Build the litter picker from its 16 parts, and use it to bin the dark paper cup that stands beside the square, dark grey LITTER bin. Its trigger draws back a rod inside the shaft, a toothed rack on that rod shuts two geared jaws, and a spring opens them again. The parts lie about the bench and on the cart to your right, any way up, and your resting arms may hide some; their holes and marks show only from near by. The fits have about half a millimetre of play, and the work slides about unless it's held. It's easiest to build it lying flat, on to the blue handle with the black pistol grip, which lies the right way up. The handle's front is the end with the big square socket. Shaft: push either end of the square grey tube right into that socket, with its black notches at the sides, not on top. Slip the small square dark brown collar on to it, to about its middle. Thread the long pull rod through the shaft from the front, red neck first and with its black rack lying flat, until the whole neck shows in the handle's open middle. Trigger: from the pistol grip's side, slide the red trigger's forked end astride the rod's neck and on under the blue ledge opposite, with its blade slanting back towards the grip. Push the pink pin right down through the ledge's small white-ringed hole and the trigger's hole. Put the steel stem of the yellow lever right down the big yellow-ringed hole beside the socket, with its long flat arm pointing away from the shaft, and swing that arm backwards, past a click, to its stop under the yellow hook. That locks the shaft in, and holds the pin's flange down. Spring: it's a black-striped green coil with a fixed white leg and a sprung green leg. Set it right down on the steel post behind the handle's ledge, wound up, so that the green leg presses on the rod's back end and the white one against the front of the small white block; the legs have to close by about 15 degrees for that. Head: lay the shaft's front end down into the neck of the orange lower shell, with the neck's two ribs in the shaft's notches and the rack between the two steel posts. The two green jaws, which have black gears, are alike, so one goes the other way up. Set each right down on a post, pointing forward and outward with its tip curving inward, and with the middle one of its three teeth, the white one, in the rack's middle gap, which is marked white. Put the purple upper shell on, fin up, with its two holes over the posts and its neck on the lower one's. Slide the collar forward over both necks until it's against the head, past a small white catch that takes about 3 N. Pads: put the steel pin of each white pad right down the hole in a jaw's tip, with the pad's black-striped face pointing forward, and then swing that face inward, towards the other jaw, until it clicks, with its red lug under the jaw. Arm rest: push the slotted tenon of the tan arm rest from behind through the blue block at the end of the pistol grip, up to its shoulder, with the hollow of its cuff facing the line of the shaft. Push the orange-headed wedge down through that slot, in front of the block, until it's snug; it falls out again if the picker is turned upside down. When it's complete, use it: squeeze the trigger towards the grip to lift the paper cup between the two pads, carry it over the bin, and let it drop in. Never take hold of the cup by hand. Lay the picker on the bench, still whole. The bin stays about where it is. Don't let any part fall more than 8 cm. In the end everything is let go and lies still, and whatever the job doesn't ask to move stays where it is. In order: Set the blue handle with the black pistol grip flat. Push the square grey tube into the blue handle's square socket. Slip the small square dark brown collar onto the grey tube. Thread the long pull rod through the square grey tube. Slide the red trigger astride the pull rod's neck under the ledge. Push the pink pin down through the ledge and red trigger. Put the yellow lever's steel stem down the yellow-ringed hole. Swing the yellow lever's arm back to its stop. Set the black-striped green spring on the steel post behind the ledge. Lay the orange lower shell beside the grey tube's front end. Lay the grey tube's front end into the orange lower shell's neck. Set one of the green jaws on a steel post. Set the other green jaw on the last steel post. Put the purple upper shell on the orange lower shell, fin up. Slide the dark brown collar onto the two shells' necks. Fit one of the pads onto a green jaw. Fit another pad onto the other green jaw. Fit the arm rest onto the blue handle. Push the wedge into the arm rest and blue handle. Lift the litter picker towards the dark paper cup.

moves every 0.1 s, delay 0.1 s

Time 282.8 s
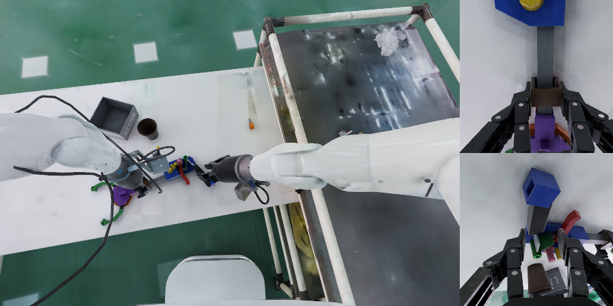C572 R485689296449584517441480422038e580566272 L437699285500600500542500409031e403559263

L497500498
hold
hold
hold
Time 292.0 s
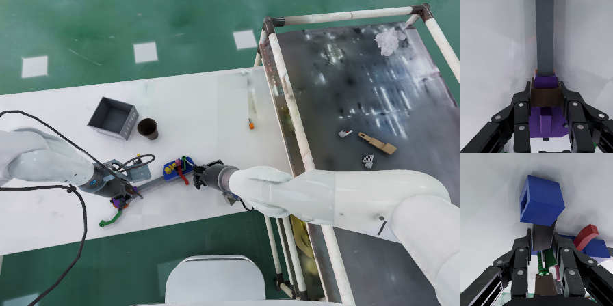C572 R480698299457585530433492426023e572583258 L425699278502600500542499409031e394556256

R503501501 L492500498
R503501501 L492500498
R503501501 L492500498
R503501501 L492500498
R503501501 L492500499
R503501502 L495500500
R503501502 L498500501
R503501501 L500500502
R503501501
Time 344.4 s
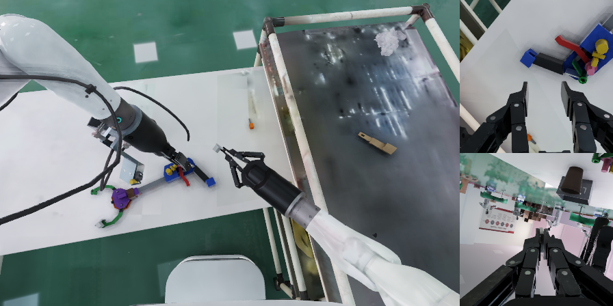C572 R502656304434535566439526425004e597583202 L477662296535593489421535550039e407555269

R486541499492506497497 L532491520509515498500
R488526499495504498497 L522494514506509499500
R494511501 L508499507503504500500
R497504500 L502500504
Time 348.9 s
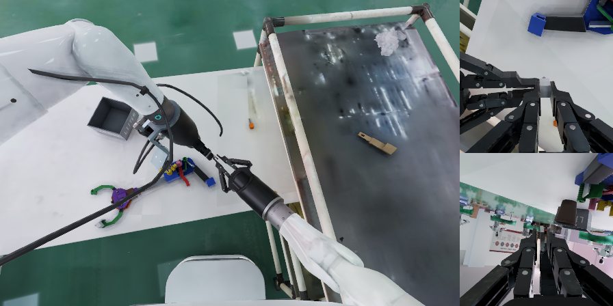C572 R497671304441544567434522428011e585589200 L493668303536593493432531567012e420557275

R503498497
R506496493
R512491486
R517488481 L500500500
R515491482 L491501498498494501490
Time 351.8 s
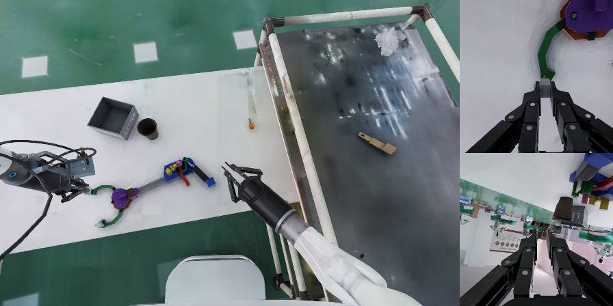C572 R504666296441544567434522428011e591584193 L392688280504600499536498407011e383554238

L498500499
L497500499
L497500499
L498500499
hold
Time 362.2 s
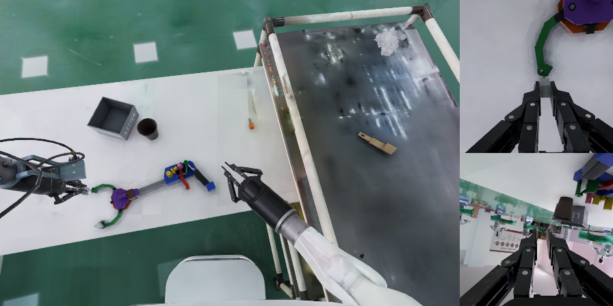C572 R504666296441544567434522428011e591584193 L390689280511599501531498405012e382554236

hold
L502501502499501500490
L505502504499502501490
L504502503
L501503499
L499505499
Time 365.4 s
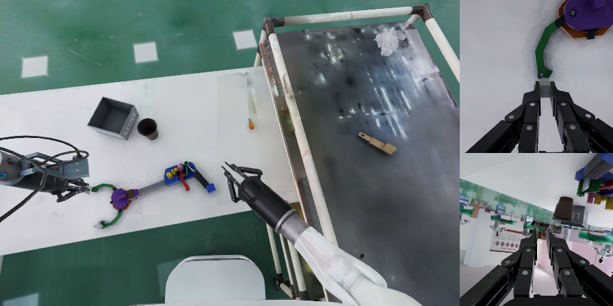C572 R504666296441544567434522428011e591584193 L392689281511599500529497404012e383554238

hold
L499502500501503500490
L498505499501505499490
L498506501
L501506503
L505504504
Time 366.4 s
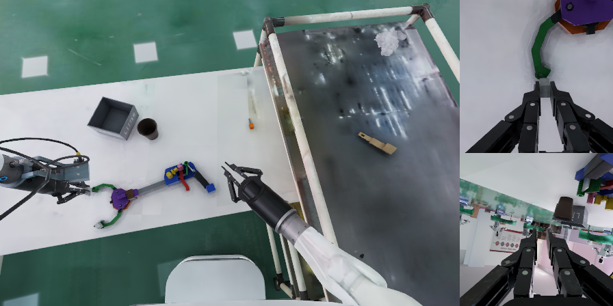C572 R504666296441544567434522428011e591584193 L391692280511599500525497403012e384556238

L504503503
L504504503
L500500500
L500500500
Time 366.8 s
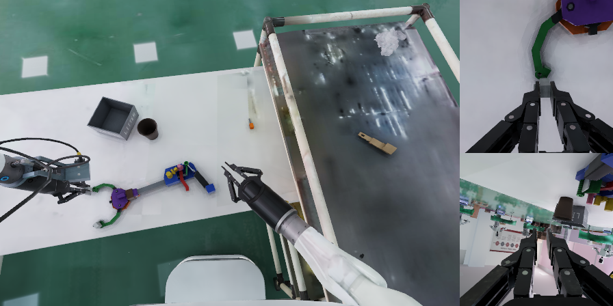C572 R504666296441544567434522428011e591584193 L391693280511599500525497403012e384556238

hold
hold
hold
hold
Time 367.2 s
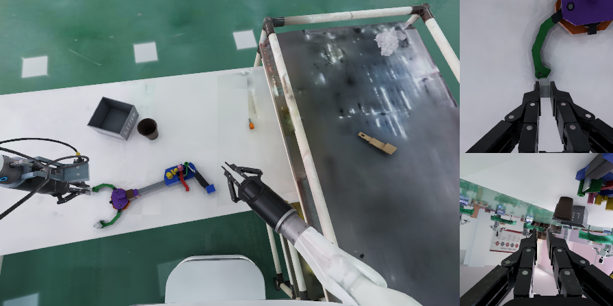C572 R504666296441544567434522428011e591584193 L391692280511599500525498403012e384556238

L501497501
L501493501
L501491502
L501492504
L500495504
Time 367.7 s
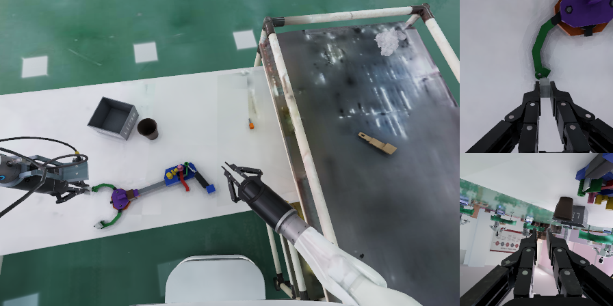C572 R504666296441544567434522428011e591584193 L391690280512599500525497403012e383555238

L500498502
hold
hold
L499502503499500501490
L499503505499501501490
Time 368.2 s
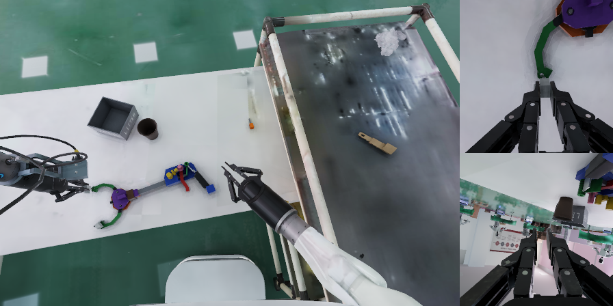C572 R504666296441544567434522428011e591584193 L391689281511599500525497403012e383555238

L502505505
L502506502
L502506501
L503505502
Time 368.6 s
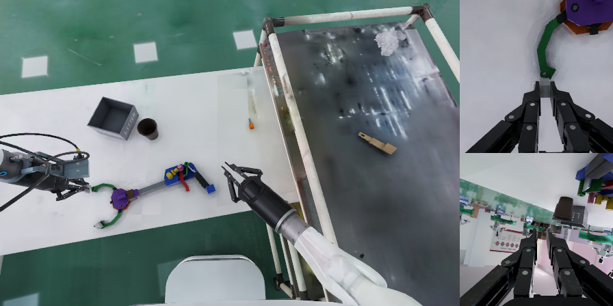C572 R504666296441544567434522428011e591584193 L391691282510599499524497403012e385556240

L504504502
L504503502
L503503502
L502503501
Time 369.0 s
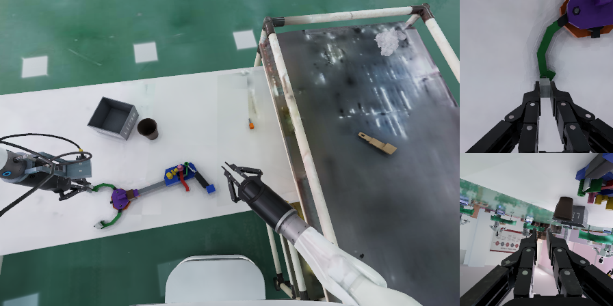C572 R504666296441544567434522428011e591584193 L392692282511599499524497403012e385557241

L501503501
L500504501
L500504501
L500504501
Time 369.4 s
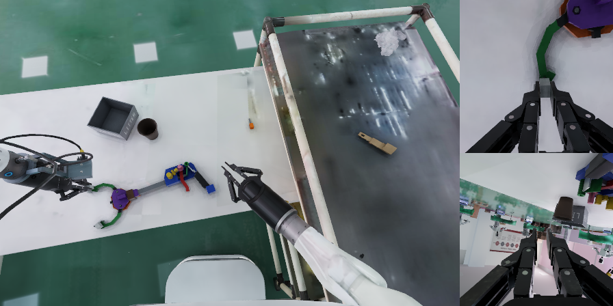C572 R504666296441544567434522428011e591584193 L392693282511599499524497403012e386557241

L501504502
L501504502
L500500500
hold
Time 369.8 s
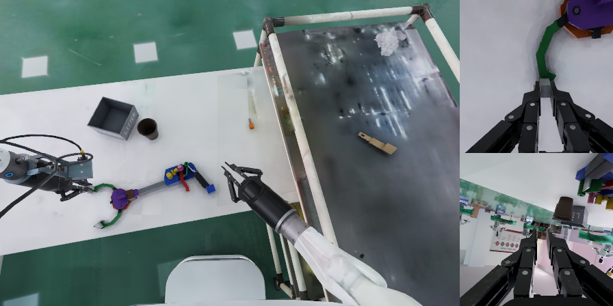C572 R504666296441544567434522428011e591584193 L392694282511599499524496403012e386558241

hold
hold
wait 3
L500500500500493500490
L500500500500486500490
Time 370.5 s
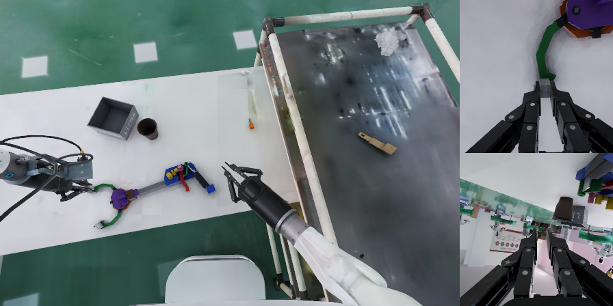C572 R504666296441544567434522428011e591584193 L392694282511599500526497404011e386558240

L500500499500484500490
L500500499500483500490
L500500499500484500490
L500500499500484500490
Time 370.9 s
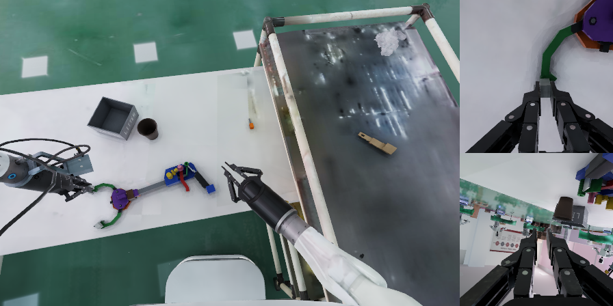C572 R504666296441544567434522428011e591584193 L392694281511599502548497413011e384557238

L500500499500484500490
L500500499500484500490
L500500499500484500490
L500500499500484500490
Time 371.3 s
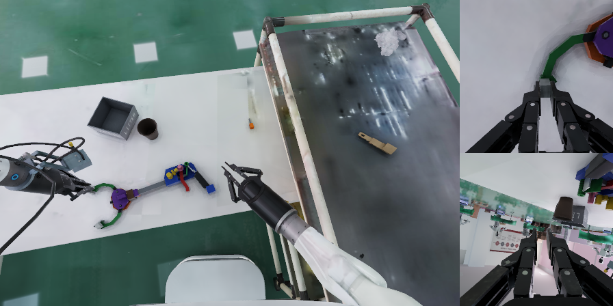C572 R504666296441544567434522428011e591584193 L392694281510599505568497427011e383556235

L500500499500484500490
L500500499500484500490
L500500499500484500490
L500500499500484500490
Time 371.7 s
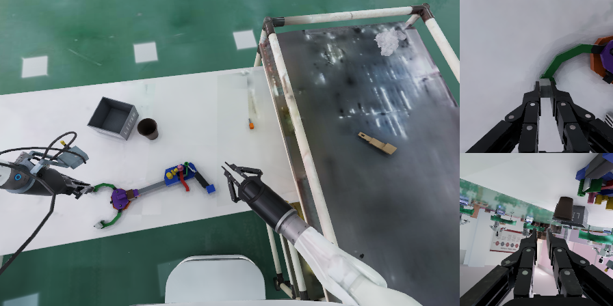C572 R504666296441544567434522428011e591584193 L392694281509599507584496446012e382556232

L500500499500484500490
L500500500500484500490
L500500500500484500490
L500500500500484500490
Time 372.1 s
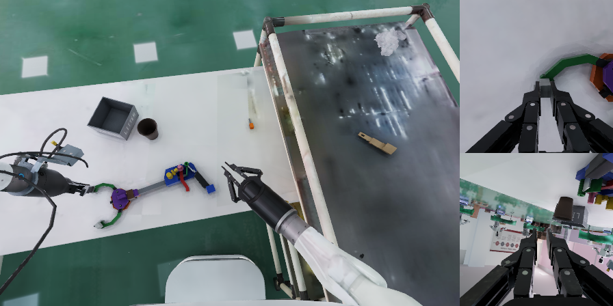C572 R504666296441544567434522428011e591584193 L392694281507599509595496469012e382556231

L500500499500484500490
L500500499500484501490
L500500500500489501490
L500500500500493500490
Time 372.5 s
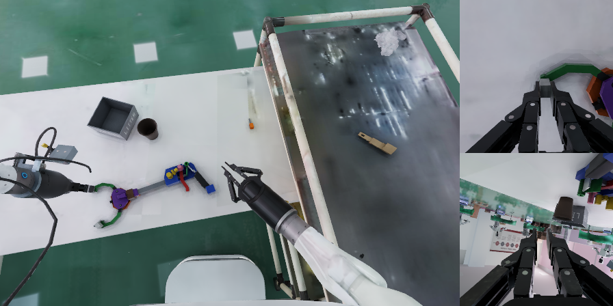C572 R504666296441544567434522428011e591584193 L393694281504599510600496492012e381556229

L500500501500496500490
L500500500500500500490
L500500500500500500490
hold
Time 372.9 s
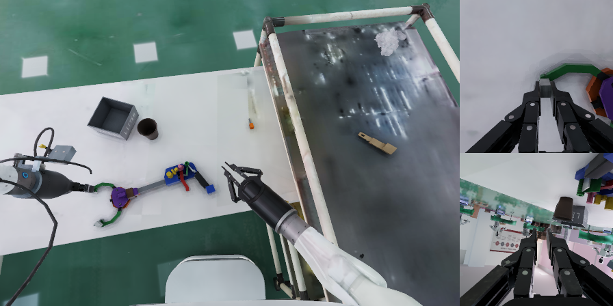C572 R504666296441544567434522428011e591584193 L392694281504599510600497496012e381556229

hold
hold
hold
L500500500500500500514
L500499500500500500508
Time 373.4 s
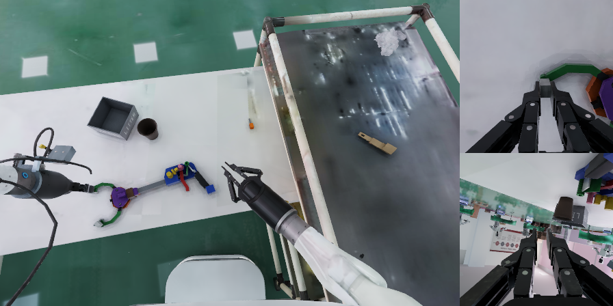C572 R504666296441544567434522428011e591584193 L392694281504599510600497496012e381556229

L500499500500500500506
hold
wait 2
L500495500
L500490499
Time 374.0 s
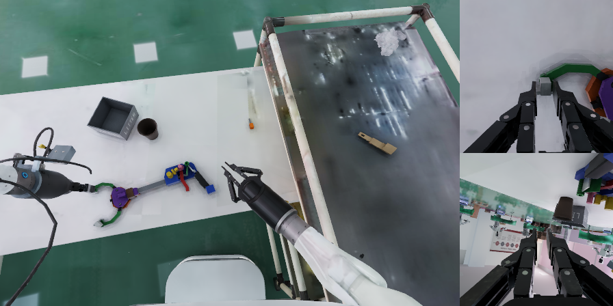C572 R504666296441544567434522428011e591584193 L392693280504599510600497496019e381555229

L502481500499502499500
L505476499498504499500
L521480503497511498500
L536487504496518497500
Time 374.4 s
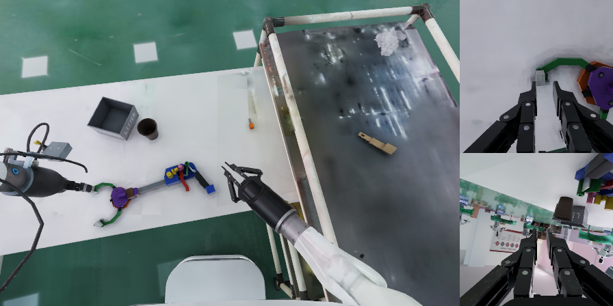C572 R504666296441544567434522428011e591584193 L394686280505600507600496491019e380552230

L552495507496524497531
L558500508495528498531
L560504509496530499522
L558505509498530500506
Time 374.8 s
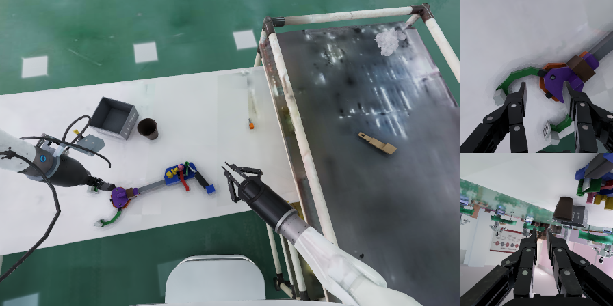C572 R504666296441544567434522428011e591584193 L413684283509600499590491458046e386556241

L556507507499530501500
L558508508500531502500
L556509509501530503500
L554509508502529504500
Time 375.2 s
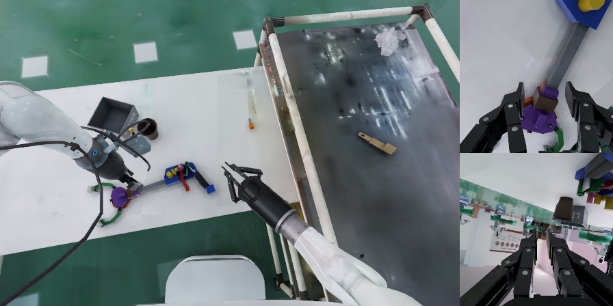C572 R504666296441544567434522428011e591584193 L435687287505600495565493425049e399563254

L538506506502521503500
L527504504502514502500
L509502503501506501500
L506500500
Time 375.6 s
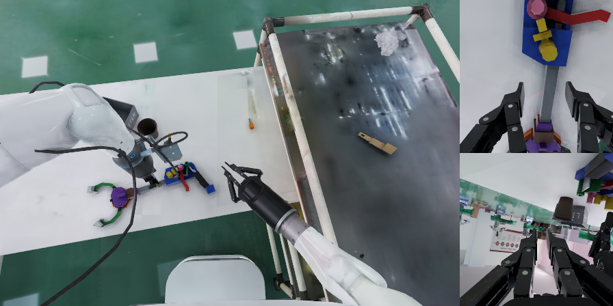C572 R504666296441544567434522428011e591584193 L448689289500600496544497410049e410567262

L501500500
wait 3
L500503498501502500496
L499507496501504500500
L498512492501506500490
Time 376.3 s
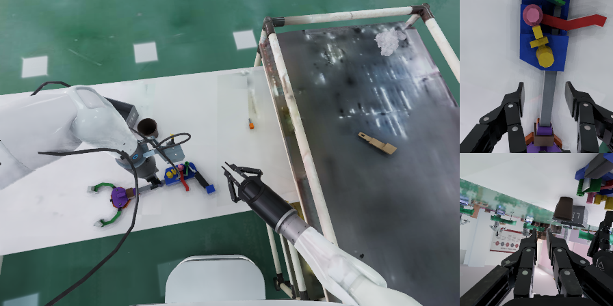C572 R504666296441544567434522428011e591584193 L449690289501600497542497409047e411568262

L498513493501506500492
L498511494500504501494
L499509498
L501509500
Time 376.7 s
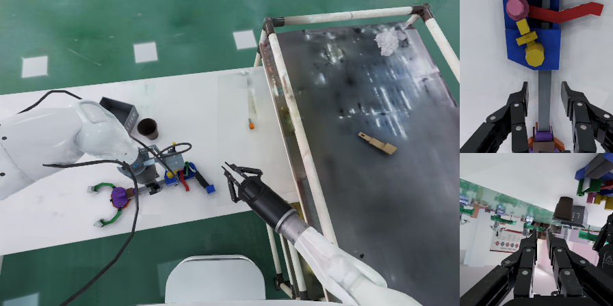C572 R504666296441544567434522428011e591584193 L448694286500600498536498407039e411570259

L501509499501501500500
L500508499
L501505499
L500506500
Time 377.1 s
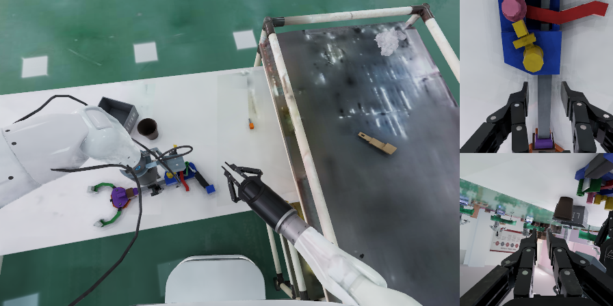C572 R504666296441544567434522428011e591584193 L448697286500600498536499407038e412571259

L501507500501500499500
L501506499
L499503500500500500462
L500501501500500501462
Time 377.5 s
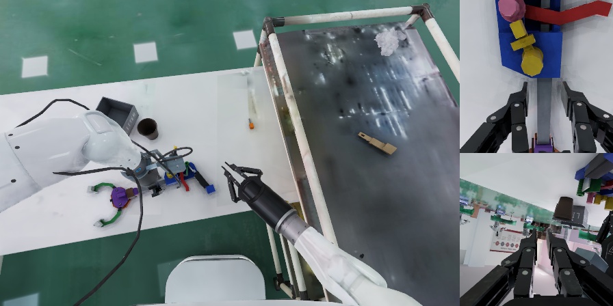C572 R504666296441544567434522428011e591584193 L448699286500600499536499407033e412572258

L501500501500500500472
L502500500500501500485
L501500500500501500485
L501500500500500500485
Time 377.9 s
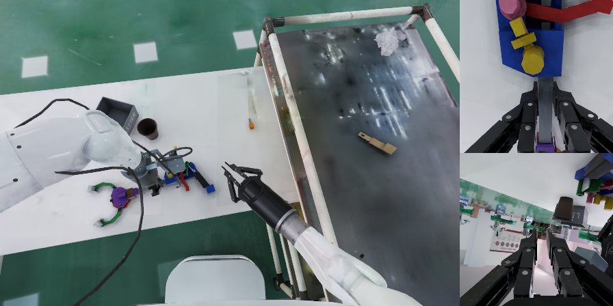C572 R504666296441544567434522428011e591584193 L448699286500600499536499407016e412572258

hold
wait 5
L499497505500503500490
L497494510500506500490
L493490520500510500490
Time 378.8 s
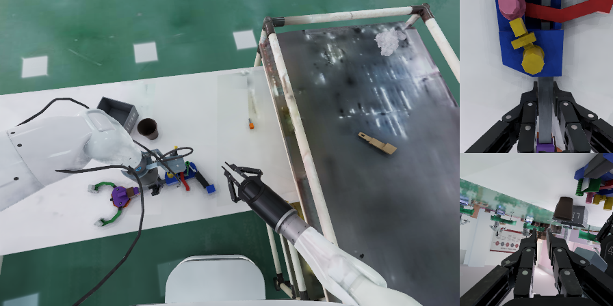C572 R504666296441544567434522428011e591584193 L448698287500600499533499406016e412571259

L490489525500512501490
L492490522501509501490
L495494517500508500490
L494497513500508500490
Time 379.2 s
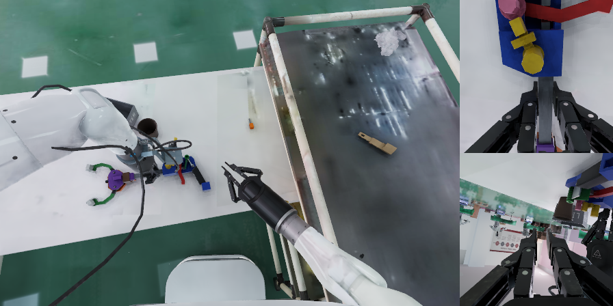C572 R504666296441544567434522428011e591584193 L445695295499600499518499402016e413568263

L494497515500506500490
L497498512500505499490
L497498510500504499490
L498498508500503500490
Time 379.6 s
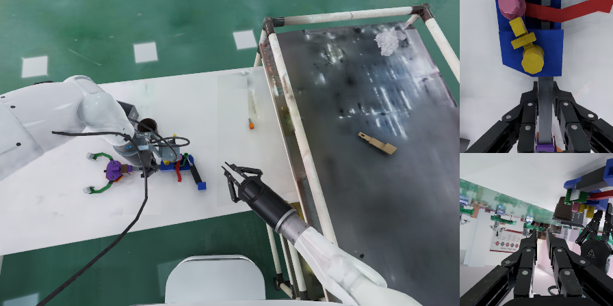C572 R504666296441544567434522428011e591584193 L443694300499600499508499400016e414566266

L498498509501503500490
L499499508501504499490
L496501508500503500490
L495500507
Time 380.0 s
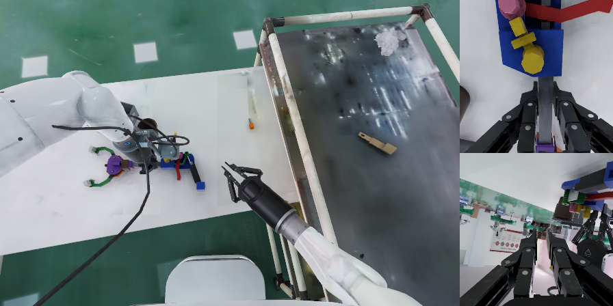C572 R504666296441544567434522428011e591584193 L443694303500600499503499400016e415565267

L499499505
L501499501
hold
hold
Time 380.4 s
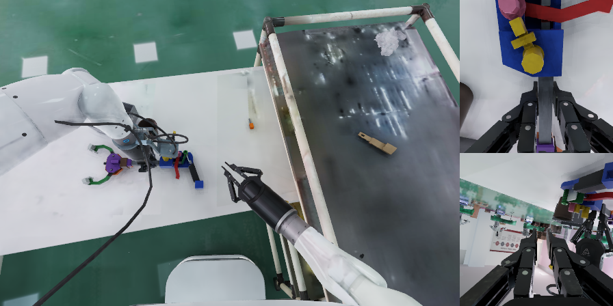C572 R504666296441544567434522428011e591584193 L442694304499600499502499400016e416565268

hold
L499502501
L500504501
L500507500
L501508500500501499490
L501508500
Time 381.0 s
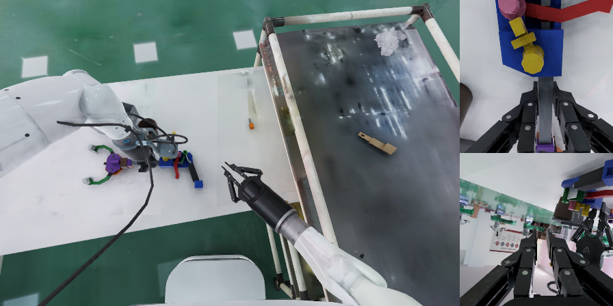C572 R504666296441544567434522428011e591584193 L442696304499600500502500400016e416566267

L501505500
L503505500
L502505501
L502504500
